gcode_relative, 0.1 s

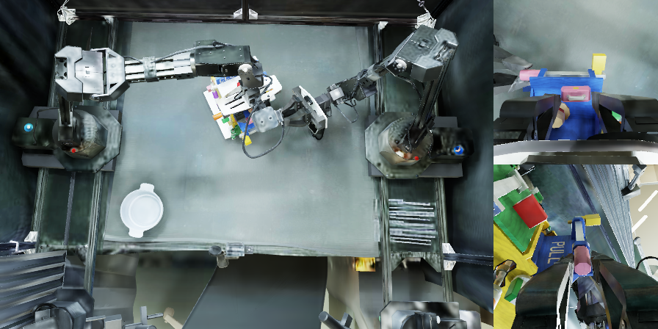R 38 -99 141, -45 89 0, -79 -40 46, 14. L 27 -22 200, -23 -9 -97, -46 89 3, 33. Camera -267 -11 1064, 19 0 -98, 2 -100 1

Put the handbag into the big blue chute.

T1 G91 G1 X0.0 Y0.0 Z0.0 A0.0 B0.0 C0.0 S0.0
T2 G91 G1 X0.9 Y0.2 Z-2.8 A0.0 B0.0 C0.0 S16.8
